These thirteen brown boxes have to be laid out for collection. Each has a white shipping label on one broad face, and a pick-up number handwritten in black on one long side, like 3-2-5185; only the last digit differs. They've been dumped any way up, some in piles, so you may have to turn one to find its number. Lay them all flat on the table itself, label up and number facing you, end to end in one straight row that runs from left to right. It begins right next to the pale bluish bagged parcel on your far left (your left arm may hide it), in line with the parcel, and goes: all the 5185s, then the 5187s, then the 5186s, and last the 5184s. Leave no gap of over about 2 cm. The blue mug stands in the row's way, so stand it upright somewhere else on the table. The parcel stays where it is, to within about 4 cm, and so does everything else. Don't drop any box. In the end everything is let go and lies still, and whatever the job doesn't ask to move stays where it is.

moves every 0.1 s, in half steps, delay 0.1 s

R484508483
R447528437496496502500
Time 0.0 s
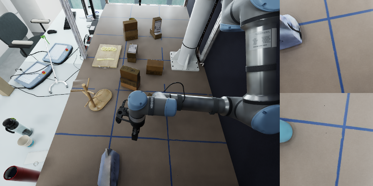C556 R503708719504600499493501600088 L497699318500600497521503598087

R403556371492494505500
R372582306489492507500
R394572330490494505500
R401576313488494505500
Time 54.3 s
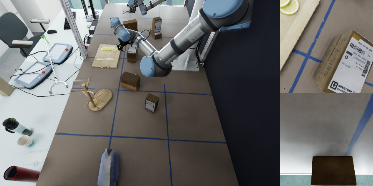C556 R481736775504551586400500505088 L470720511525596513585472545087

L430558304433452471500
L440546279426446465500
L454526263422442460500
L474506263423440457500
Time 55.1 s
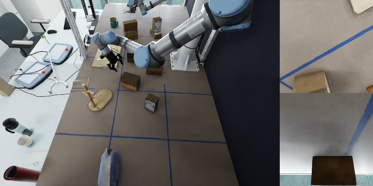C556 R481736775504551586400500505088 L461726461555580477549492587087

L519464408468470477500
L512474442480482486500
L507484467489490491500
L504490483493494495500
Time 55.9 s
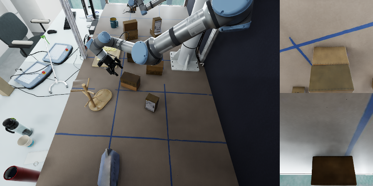C556 R481736775504551586400500505088 L463721450566570474537500593087

hold
hold
hold
L504506500492512505500
L508510499483524508500
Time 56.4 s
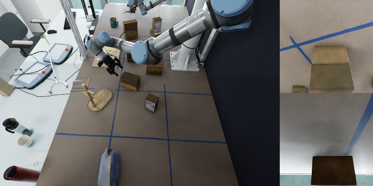C556 R481736775504551586400500505088 L463721449566570473537500593087

L512516501475534513500
L520522500467540513500
L524528496475532511500
L527532493481522508500
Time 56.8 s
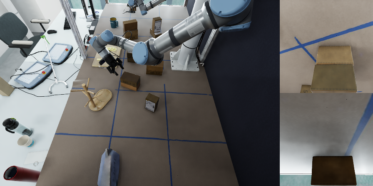C556 R481736775504551586400500505088 L464722449559570460547510587087

L527532493490514505500
L519526486494508503500
L510520481
L508516483504496498500
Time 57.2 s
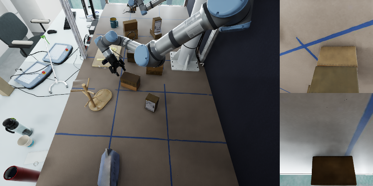C556 R481736775504551586400500505088 L466725448554569451553517583087

L511516487510490495500
L515518490519482492500
L517520490525474489500
L519522492523476492500
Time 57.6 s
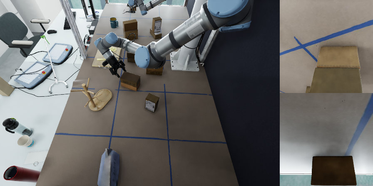C556 R481736775504551586400500505088 L467726446557569456551513585087

L523526492519478492500
L525526493516482494500
L525526493514486495500
L520520496510490495500
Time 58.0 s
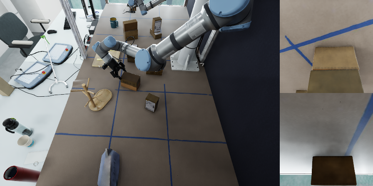C556 R481736775504551586400500505088 L470729446563571468542503591087

L518518494508494497500
L516516494
L512512495
L508510497
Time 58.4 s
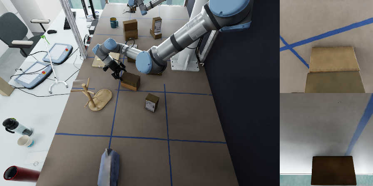C556 R481736775504551586400500505088 L472731445565571472540500592087

L506506497500500500460
L504504500500500500460
L504500500500500500460
L504498500
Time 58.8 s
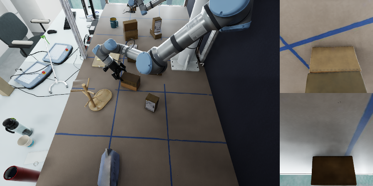C556 R481736775504551586400500505088 L472731445565571472539500592080

L504486500500500500460
L504474500500500500460
L502464500500500500460
L500456498500500500460
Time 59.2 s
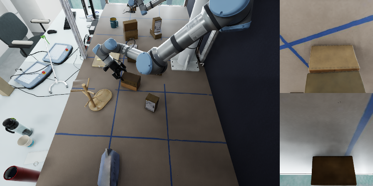C556 R481736775504551586400500505088 L473730445565571472539500592079

L500460498
L500472498
L500482498
L500490498
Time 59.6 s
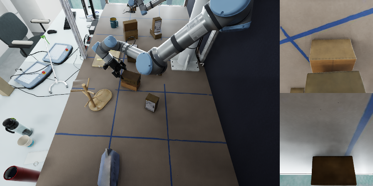C556 R481736775504551586400500505088 L473725445565571472539500592079

L500496496
L500498496
hold
hold
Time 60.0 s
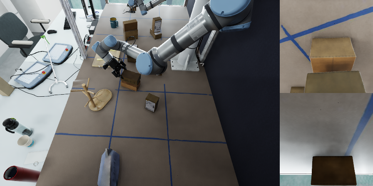C556 R481736775504551586400500505088 L473725445565571472539500592079

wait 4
L490498503502500504490
L462492506510504517490
L425478514520508534490
L384454524531512553490
